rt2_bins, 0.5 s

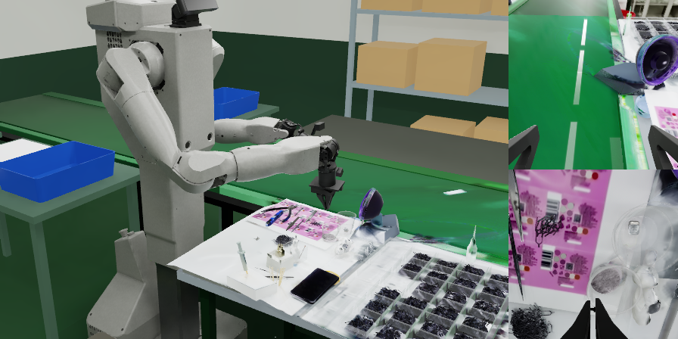R 578 135 110, -2 15 -99, 99 12 0, 4. L 428 439 173, 94 0 -35, 0 -100 -2, 89. Camera 1367 -1445 880, -53 77 -34, 82 57 0

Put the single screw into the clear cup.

0 150 156 126 127 128 125 255 128 128 128 128 128 128 2
